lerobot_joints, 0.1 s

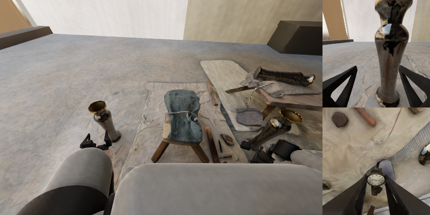R joints 57 88 40 -122 15 49 -46, 276 -463 80, -3 -7 -100, 71 -71 3, 38. L joints 37 14 25 -95 24 -39 -19, 402 414 169, 96 22 18, 23 -97 0, 90. Torso joints 19. Base. Camera 64 60 731, 70 0 -71, 0 -100 1
{"right_j1.pos": 56.8, "right_j2.pos": 88.3, "right_j3.pos": 39.9, "right_j4.pos": -122.2, "right_j5.pos": 15.0, "right_j6.pos": 48.9, "right_j7.pos": -46.3, "right_grip.pos": 43, "left_j1.pos": 37.3, "left_j2.pos": 14.2, "left_j3.pos": 24.8, "left_j4.pos": -95.5, "left_j5.pos": 24.3, "left_j6.pos": -39.0, "left_j7.pos": -18.9, "left_grip.pos": 100, "t1.pos": 19.2, "forward.pos": 0.0, "left.pos": 0.0, "turn_left.pos": 0.0}

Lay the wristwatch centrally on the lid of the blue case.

{"right_j1.pos": 57.8, "right_j2.pos": 87.2, "right_j3.pos": 40.0, "right_j4.pos": -118.4, "right_j5.pos": 7.4, "right_j6.pos": 39.5, "right_j7.pos": -51.8, "right_grip.pos": 38, "left_j1.pos": 37.3, "left_j2.pos": 14.2, "left_j3.pos": 24.8, "left_j4.pos": -95.5, "left_j5.pos": 24.3, "left_j6.pos": -39.0, "left_j7.pos": -18.9, "left_grip.pos": 100, "t1.pos": 19.2, "forward.pos": 0.0, "left.pos": 0.0, "turn_left.pos": 0.0}
